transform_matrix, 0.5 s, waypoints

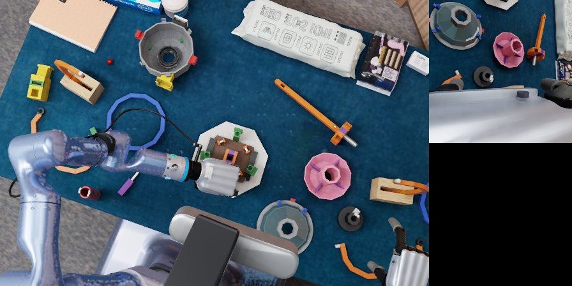R 308 -385 234, 39 51 -76, 89 2 46, 99, tips -22 47 137, -29 165 135, -29 84 76, -47 87 73, -63 88 64. L 314 7 67, -26 -2 -97, 8 -100 0, 26, tips 32 83 133, 37 129 131, 36 85 76, 53 87 71, 71 91 66. Camera 214 -22 1363, 16 6 -99, 35 -94 0
right matrix: -0.251 0.886 0.391 0.308 0.858 0.017 0.513 -0.385 0.448 0.464 -0.764 0.234; gripper: 0.099; thumb: -0.022 0.047 0.137; index: -0.029 0.165 0.135; middle: -0.029 0.084 0.076; ring: -0.047 0.087 0.073; little: -0.063 0.088 0.064
left matrix: 0.962 0.081 -0.261 0.314 0.078 -0.997 -0.023 0.007 -0.262 0.002 -0.965 0.067; gripper: 0.026; thumb: 0.032 0.083 0.133; index: 0.037 0.129 0.131; middle: 0.036 0.085 0.076; ring: 0.053 0.087 0.071; little: 0.071 0.091 0.066

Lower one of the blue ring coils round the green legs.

left matrix: 0.840 0.478 -0.258 0.351 0.440 -0.877 -0.193 0.079 -0.318 0.049 -0.947 0.114; gripper: 0.024
